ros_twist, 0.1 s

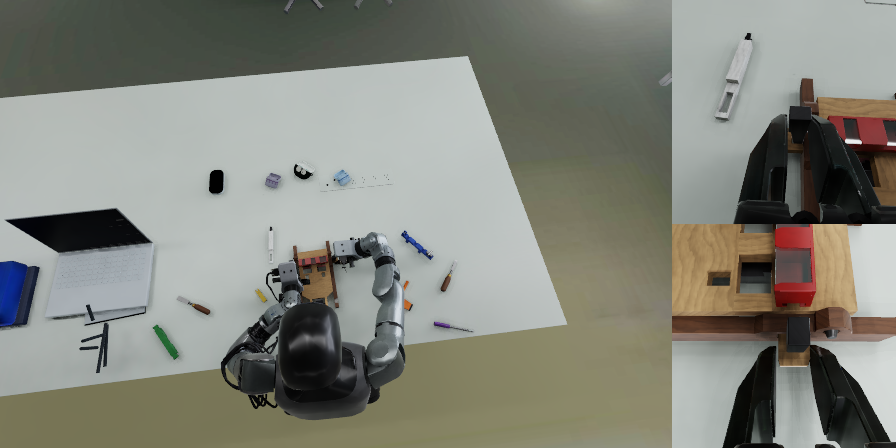R 328 -58 20, -6 70 -71, 100 8 0, 20. L 308 91 63, 87 6 -49, 8 -100 2, 13. Camera 24 -35 1083, 38 -3 -93, -7 -100 0

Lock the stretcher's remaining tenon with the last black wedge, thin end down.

right_twist: {linear: {x: 0.000, y: 0.000, z: 0.000}, angular: {x: 0.00, y: 0.00, z: 0.00}}
right_gripper: {position: 0.000}
left_twist: {linear: {x: -0.001, y: -0.002, z: -0.005}, angular: {x: 0.00, y: 0.00, z: 0.00}}
left_gripper: {position: 0.000}
